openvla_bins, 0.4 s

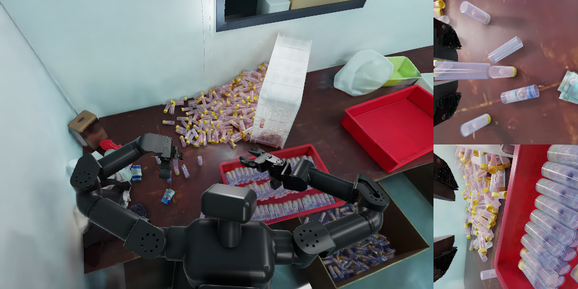R 148 51 1257, -51 -24 82, -80 49 -35, 46. L -216 66 1284, 2 21 98, -100 -4 2, 25. Camera 1234, 0 -57 -82

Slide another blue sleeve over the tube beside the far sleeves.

128 128 128 128 128 128 143 126 122 135 136 128 127 47
